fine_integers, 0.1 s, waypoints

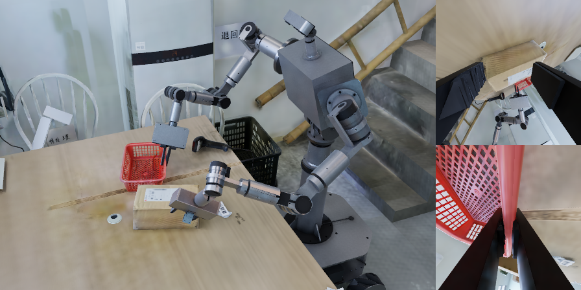R 546 -126 61, 36 32 -87, -92 26 -29, 7. L 586 314 167, 15 -62 -77, 84 -33 43, 65. Camera 883 1474 1259, -28 -78 -56, -94 34 0
54645,-12645,6104,-16578,20494,304,731,58564,31388,16713,21178,12619,-2693,6538

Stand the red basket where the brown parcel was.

54683,-12638,6113,-16589,20520,210,121,58610,31156,16461,21113,12796,-2573,6537
